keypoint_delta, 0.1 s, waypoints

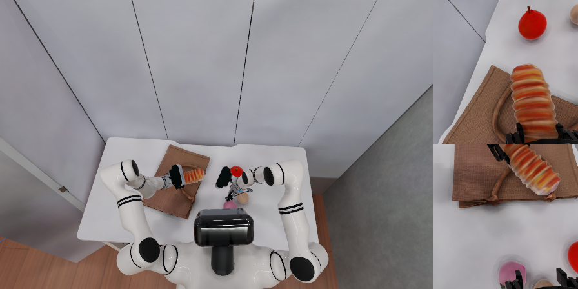R 84 1204 459, -21 96 16, 37 -8 92, 54. L -157 1234 540, 36 82 45, 27 37 -89, 47. Camera 1351, 1 85 52, 100 -2 0

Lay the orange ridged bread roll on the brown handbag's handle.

R503508493499501497502500506 L495509500498493514508506483
